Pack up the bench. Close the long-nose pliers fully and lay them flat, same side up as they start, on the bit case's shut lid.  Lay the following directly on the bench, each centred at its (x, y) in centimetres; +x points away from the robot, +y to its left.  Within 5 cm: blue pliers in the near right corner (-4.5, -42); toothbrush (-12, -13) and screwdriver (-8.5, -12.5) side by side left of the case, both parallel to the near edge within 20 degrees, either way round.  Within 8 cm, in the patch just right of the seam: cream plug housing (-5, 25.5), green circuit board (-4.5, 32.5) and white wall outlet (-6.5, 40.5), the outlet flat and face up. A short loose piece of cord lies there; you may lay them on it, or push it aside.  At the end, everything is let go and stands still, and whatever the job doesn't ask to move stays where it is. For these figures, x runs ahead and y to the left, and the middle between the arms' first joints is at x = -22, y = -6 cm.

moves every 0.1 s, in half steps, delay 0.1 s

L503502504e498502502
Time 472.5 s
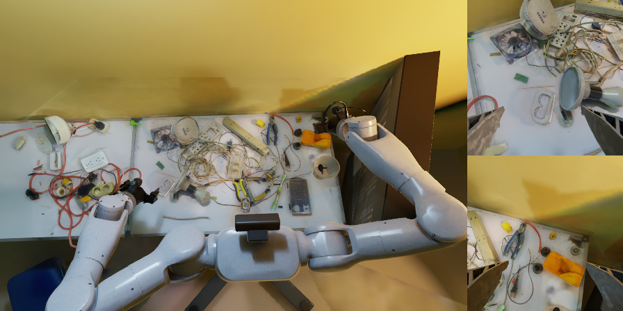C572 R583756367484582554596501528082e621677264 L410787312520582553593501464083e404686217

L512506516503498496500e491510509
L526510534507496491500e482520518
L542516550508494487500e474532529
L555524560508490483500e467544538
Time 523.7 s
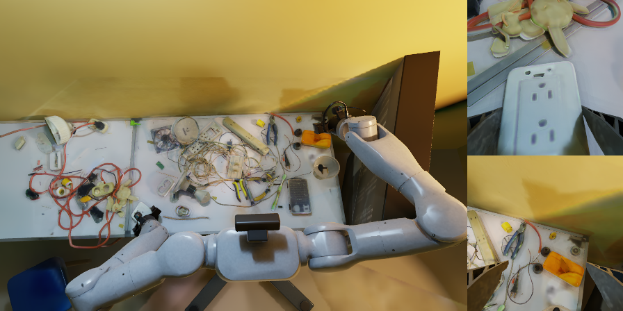C572 R583756367484582554596501528082e621677264 L392833286455581537563500578081e397717220

hold
L498488500
L498476500
L500470498
L501478496
L501478496500498500460
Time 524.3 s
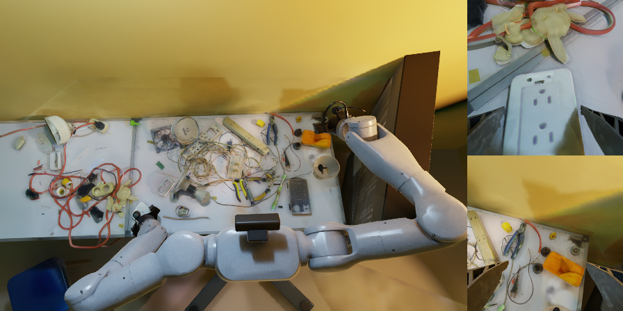C572 R583756367484582554596501528082e621677264 L392829286454581537563500578081e398715217

L501474496498500500460
L500470498500500498464
L500476498500500500483
L500488498500500500494
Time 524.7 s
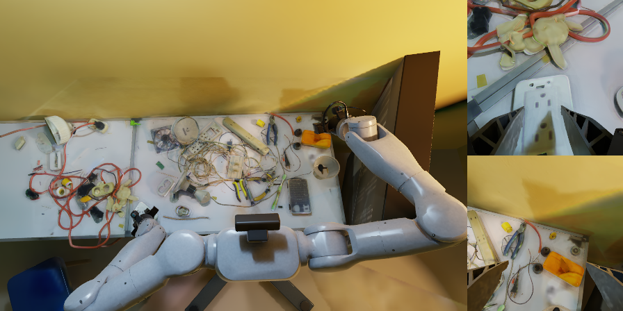C572 R583756367484582554596501528082e621677264 L392824286455581537563500578036e400713213

hold
hold
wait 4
L496502503498500500500e495500507
L478508513492500501500e484500530
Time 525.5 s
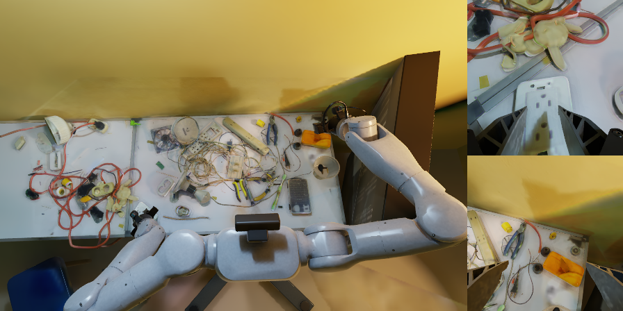C572 R583756367484582554596501528082e621677264 L392823286455581536563500578033e400712213

L457512535485502504500e470500559
L444512561483504504500e462500588
L448508592484506502500e461502610
L466504621484506498500e467506627
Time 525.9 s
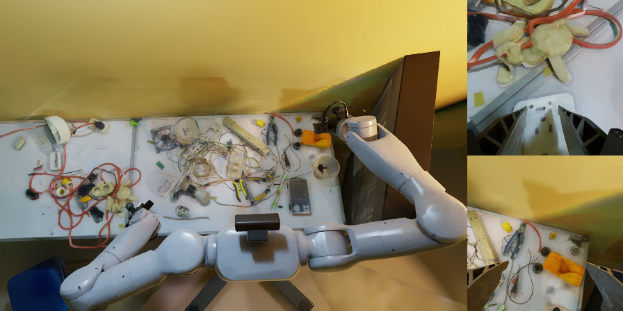C572 R583756367484582554596501528082e621677264 L384826293455585528563508577033e395713225

L499498647487504492500e478514638
L535496662490504487500e491518642
L571494665495506479500e506522638
L599494650495506475500e516524623
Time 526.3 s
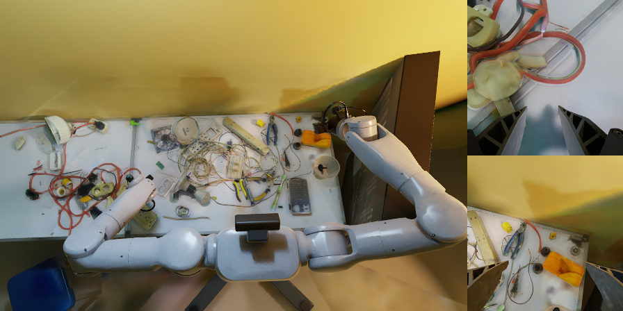C572 R583756367484582554596501528082e621677264 L387826321464591519565510575033e392715251

L604488631497504475500e523522604
L596490599499504478500e522520580
L559496554498502488500e516512546
L523498523e507506521
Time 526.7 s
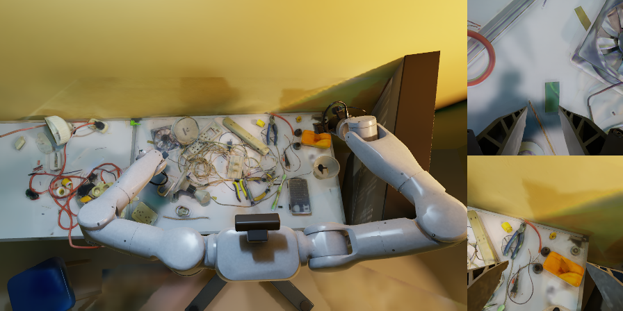C572 R583756367484582554596501528082e621677264 L406825343480596518568500573033e395719269

L503502504
hold
hold
hold
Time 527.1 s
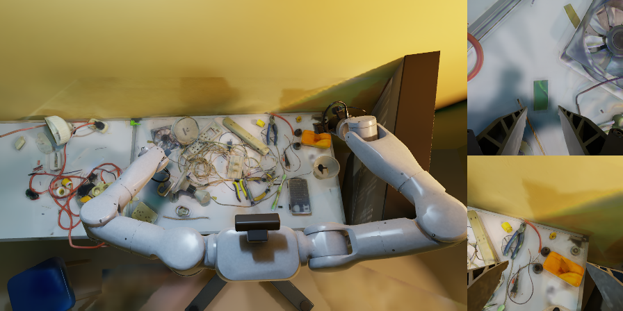C572 R583756367484582554596501528082e621677264 L408825345481597518568500573033e396720272

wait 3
L496512501
L494522503
L494530503
L494530501
L494530501
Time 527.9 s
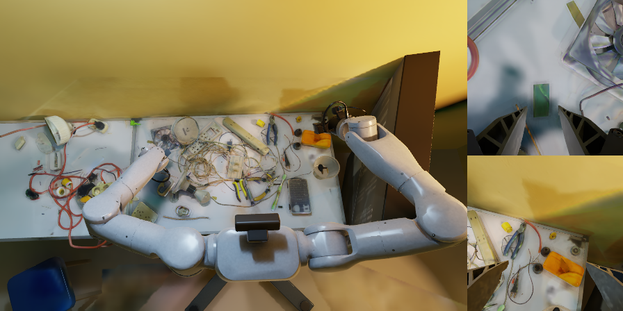C572 R583756367484582554596501528082e621677264 L407829345481597518568500573033e397721273

L494524501
L496524501
L496524503
L498516502
